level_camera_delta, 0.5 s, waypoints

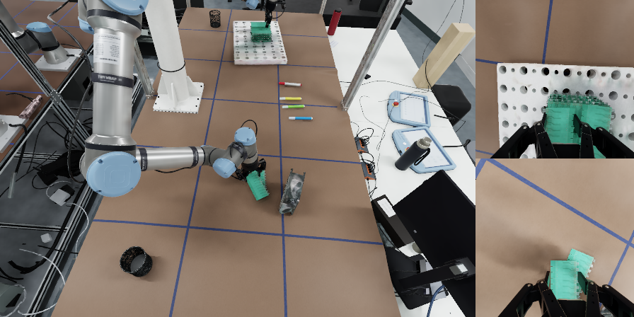R 81 980 584, 15 99 2, 92 -14 37, 65. L 224 891 1838, -11 99 6, 4 6 -100, 60. Camera 1004, 1 82 58, 100 -1 0

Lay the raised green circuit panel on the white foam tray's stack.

R500508503500500500501 L502506500500500500466
